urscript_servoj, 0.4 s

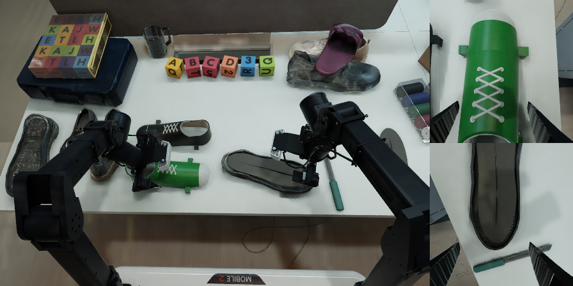R joints 18 103 87 -68 -7 -59, 333 -172 100, 2 16 -99, 97 -23 -2, 87. L joints 1 106 72 -55 29 91, 333 224 39, -1 -50 -87, -100 -1 2, 87. Camera -1 -4 853, 46 8 -88, 4 -100 -6
servoj([0.3117, 1.7975, 1.5124, -1.1869, -0.1305, -1.0252]) # right
rq_move(3) # right
servoj([0.0129, 1.8481, 1.2489, -0.9551, 0.5117, 1.5904]) # left
rq_move(3) # left

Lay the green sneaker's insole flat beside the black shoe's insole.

servoj([0.3117, 1.7975, 1.5124, -1.1848, -0.1299, -1.0247]) # right
rq_move(0) # right
servoj([0.0391, 1.8046, 1.3403, -1.1041, 0.5051, 1.6171]) # left
rq_move(0) # left
